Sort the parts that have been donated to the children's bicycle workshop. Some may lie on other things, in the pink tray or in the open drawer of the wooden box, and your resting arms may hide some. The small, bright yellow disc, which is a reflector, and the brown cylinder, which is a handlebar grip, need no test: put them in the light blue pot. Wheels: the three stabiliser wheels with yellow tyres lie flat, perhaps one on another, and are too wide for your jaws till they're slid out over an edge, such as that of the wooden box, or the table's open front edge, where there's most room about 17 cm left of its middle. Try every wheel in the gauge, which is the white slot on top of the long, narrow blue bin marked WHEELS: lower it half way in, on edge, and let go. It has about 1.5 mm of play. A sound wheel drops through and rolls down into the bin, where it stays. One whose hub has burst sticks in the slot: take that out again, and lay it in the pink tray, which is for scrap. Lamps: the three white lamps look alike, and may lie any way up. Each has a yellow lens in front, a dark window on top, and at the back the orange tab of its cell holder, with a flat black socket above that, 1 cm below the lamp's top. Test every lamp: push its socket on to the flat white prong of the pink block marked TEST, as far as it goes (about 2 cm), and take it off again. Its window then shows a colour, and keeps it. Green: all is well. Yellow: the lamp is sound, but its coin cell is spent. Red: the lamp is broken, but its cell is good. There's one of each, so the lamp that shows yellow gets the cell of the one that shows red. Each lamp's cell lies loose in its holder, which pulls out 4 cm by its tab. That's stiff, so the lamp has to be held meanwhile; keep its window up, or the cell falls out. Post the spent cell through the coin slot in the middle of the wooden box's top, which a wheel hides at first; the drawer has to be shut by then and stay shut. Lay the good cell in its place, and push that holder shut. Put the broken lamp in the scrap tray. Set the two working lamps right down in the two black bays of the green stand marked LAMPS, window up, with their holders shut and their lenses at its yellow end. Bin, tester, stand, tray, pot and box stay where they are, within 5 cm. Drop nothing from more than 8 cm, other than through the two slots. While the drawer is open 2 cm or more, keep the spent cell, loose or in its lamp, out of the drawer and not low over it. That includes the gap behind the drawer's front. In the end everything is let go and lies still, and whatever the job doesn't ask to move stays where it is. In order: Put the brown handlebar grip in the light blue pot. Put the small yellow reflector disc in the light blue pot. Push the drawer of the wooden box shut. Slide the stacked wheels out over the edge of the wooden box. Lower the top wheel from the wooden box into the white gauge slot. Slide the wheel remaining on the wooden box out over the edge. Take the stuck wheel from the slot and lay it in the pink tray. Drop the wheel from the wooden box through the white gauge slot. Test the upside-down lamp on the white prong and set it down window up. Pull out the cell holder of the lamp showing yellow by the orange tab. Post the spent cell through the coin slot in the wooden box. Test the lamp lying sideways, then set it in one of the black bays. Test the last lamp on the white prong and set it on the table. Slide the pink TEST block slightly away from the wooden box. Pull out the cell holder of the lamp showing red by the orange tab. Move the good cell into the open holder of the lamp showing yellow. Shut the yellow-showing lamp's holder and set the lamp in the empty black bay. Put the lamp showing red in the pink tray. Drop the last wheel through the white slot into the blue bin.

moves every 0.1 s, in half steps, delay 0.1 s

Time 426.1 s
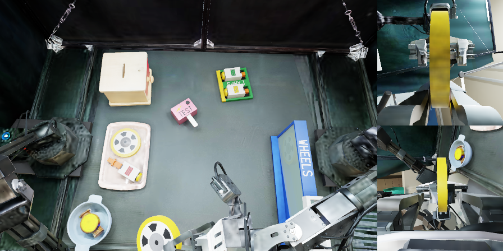C569 R490629242412547493454412489049 L486633233585452522454412484014

R497508498
R498510496
R498510496503500499460
R498510496503500499460
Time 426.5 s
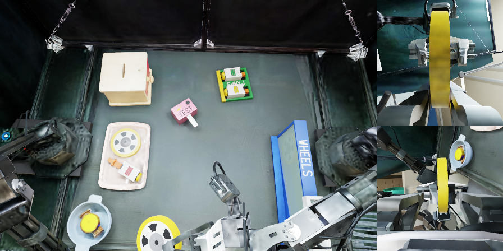C569 R489629242412547493454412489042 L486633233585452522454412484014

R498508496501500498465
R498508496501498498483
R498508496501498498488 L504504500
R498508496501498498488 L503504502
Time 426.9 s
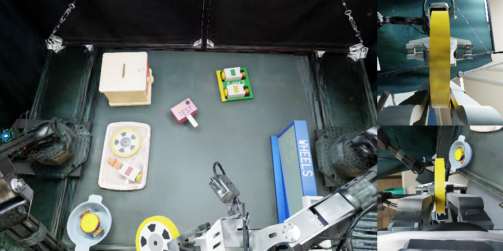C569 R489629242412547493454412489013 L486632233584451522454413484014

R498508496503498499488 L502504501
R498508496 L503504502
R498508496 L503504502
R498508496 L503504502
R498508496 L503504502
R498508496 L503504502
R499508497 L503504502
R500506500 L503504502
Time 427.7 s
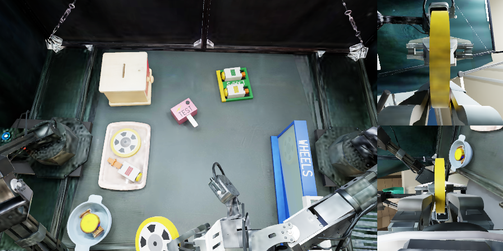C569 R489629242412547493454412489013 L485633233585451522454413484014

R500506500 L503504502
R500506500 L503502502499500502527
R500506500 L503502502500500500527
R500504500 L502502504500500500520
R500496500
L484506495
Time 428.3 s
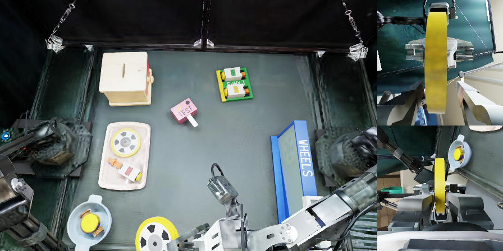C569 R489630241412548493453412487013 L486633233585452522454412484038

L467512492
R502496501 L446510488498500503500
R502496501 L432508484498502508500
R521486501 L445476494494504513500
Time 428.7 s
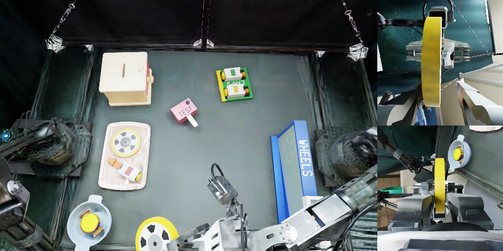C569 R489630241412548493453412487013 L483633233585452524455412484038

R538476502 L461450507492504516500
R569476502501504491490 L469434509490506517506
R591488497504506479490 L464436501491508515506
R592502488503504476490 L465450492493510512500
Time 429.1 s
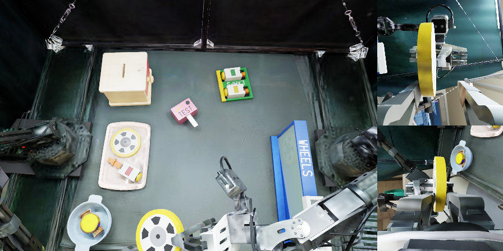C569 R493624245412547496453412489015 L479626237589464528465407489044

R599516483504504470490 L463452484495512509500
R602524487508506465490 L464456483496512507500
R587498499506508471487 L482476498498504508500
R583488506503510472487 L492486505500502507500
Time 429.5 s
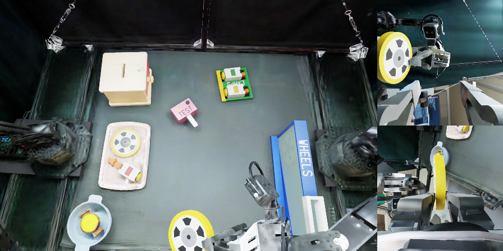C569 R508628243422563502437423486014 L474617236592469525470405495046

R586482506502510473487 L493492500500502507500
R577480500503508476490 L492496498
R581482498503508476490 L493500496
R586482501502510473490 L494504491
